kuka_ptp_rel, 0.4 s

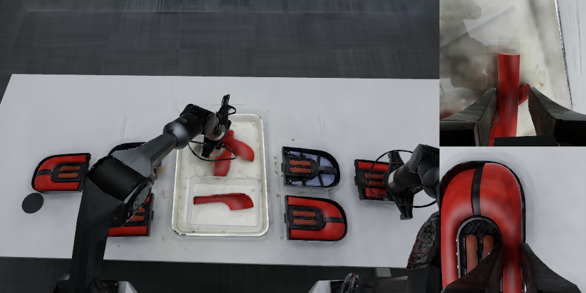R joints -27 92 -48 -4 46 67, 242 -425 73, 3 -10 -99, -100 2 -3, 20. L joints -31 128 -95 -6 37 -95, 435 2 30, 29 -25 -92, 83 -42 37, 36. Camera 1 -2 856, 43 1 -90, 0 -100 -2

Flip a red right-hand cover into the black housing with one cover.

R: PTP_REL {A1 -0.06, A2 0.05, A3 0.15, A4 -0.01, A5 -0.23, A6 -0.02}
R: GRIP(0.0)
L: PTP_REL {A1 0.01, A2 0.01, A3 0.06, A4 -0.02, A5 -0.07, A6 0.03}
L: GRIP(35.9)
